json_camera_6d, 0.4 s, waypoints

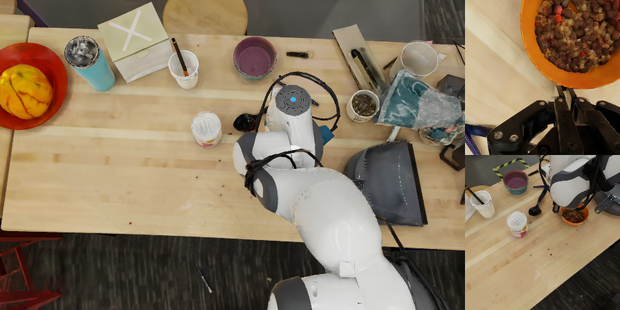R 119 -35 1143, 0 21 98, -77 63 -14, 9. Camera 1130, 0 -22 -98
{"arm": {"position": [0.119, -0.035, 1.143], "rotation": [0.643, 0.748, -0.163, -0.766, 0.628, -0.139], "gripper": 0.009}}

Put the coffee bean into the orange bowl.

{"arm": {"position": [0.140, -0.024, 1.046], "rotation": [0.654, 0.737, -0.171, -0.756, 0.637, -0.148], "gripper": 0.000}}
